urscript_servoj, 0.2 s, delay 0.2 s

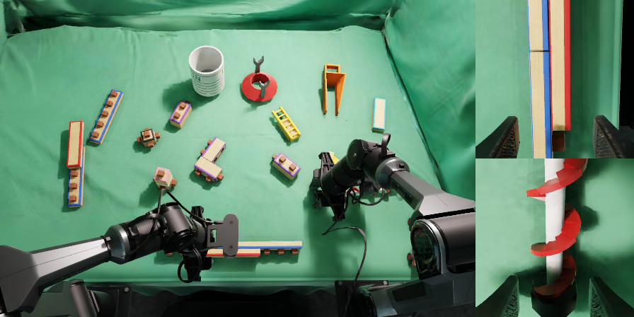R joints 7 98 -46 18 46 78, 246 -211 18, -6 25 -97, -100 -8 4, 43. L joints -63 87 -46 -5 44 33, 116 52 71, 0 -25 -97, -100 2 0, 48. Camera 0 0 851, 38 -2 -92, -2 -100 1
servoj([0.1239, 1.7060, -0.8030, 0.3192, 0.8014, 1.3562]) # right
rq_move(144) # right
servoj([-1.1048, 1.5135, -0.8063, -0.0789, 0.7668, 0.5824]) # left
rq_move(133) # left

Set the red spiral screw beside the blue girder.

servoj([0.1239, 1.7060, -0.8030, 0.3225, 0.8014, 1.3562]) # right
rq_move(255) # right
rq_move(132) # left
